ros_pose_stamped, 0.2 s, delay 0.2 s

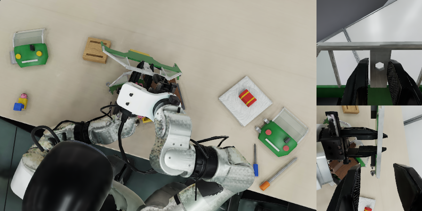R 281 -28 291, 60 47 -65, 77 -10 63, 39. L 333 9 255, 75 -11 66, 25 -86 -44, 20. Camera 55 -128 928, 28 11 -95, 36 -93 0
right_pose: {position: {x: 0.2813, y: -0.0285, z: 0.2910}, orientation: {x: 0.616, y: 0.667, z: 0.414, w: 0.065}}
right_gripper: {position: 0.0388}
left_pose: {position: {x: 0.3325, y: 0.0091, z: 0.2552}, orientation: {x: -0.384, y: 0.154, z: -0.885, w: 0.211}}
left_gripper: {position: 0.0200}

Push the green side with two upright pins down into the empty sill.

right_pose: {position: {x: 0.2832, y: -0.0287, z: 0.2941}, orientation: {x: 0.616, y: 0.663, z: 0.421, w: 0.066}}
right_gripper: {position: 0.0379}
left_pose: {position: {x: 0.3325, y: 0.0091, z: 0.2553}, orientation: {x: -0.384, y: 0.154, z: -0.886, w: 0.211}}
left_gripper: {position: 0.0000}
